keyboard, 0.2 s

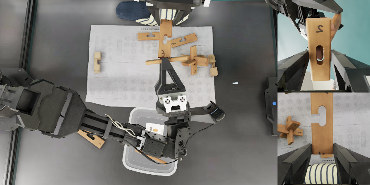R 53 507 281, -3 93 -36, -99 0 10, 27. L 50 526 184, -13 -40 91, -4 92 40, 27. Camera 790, -2 98 22, 100 2 0

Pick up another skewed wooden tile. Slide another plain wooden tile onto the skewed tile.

R> x27 L> r2 w1 x27
